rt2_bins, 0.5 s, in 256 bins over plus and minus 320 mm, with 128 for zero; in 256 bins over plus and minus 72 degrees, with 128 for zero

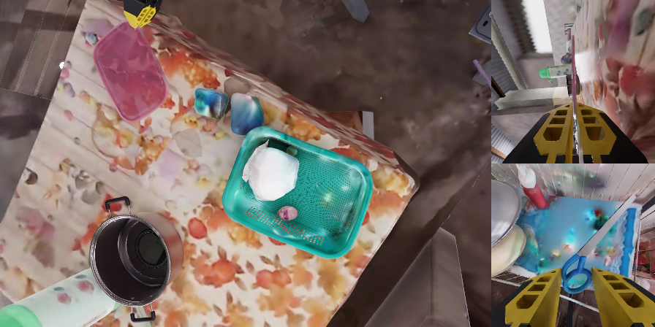R 414 -192 133, 55 12 -82, 22 -98 0, 39. L -332 493 -127, -100 -7 -7, 7 -1 -100, 2. Camera -211 -134 696, -28 27 -92, 47 -80 -38

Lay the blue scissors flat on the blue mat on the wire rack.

0 151 132 104 126 137 129 157 128 128 128 128 128 128 255
